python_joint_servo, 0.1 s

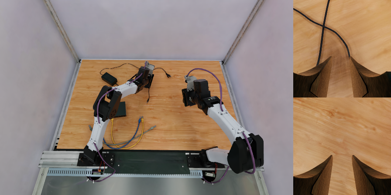R joints 15 74 53 -25 -3 -4, 324 -209 138, 65 24 -72, 35 -94 0, 34. L joints -30 132 93 0 -5 -3, 523 21 34, 72 -32 -61, -41 -91 0, 31. Camera -152 20 963, 51 1 -86, 1 -100 0
right.servo_j([0.260, 1.285, 0.921, -0.444, -0.060, -0.065])
right.gripper.move(0.034)
left.servo_j([-0.526, 2.297, 1.631, 0.005, -0.088, -0.055])
left.gripper.move(0.031)

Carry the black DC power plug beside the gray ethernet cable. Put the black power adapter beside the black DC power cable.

left.servo_j([-0.524, 2.302, 1.633, -0.006, -0.083, -0.059])
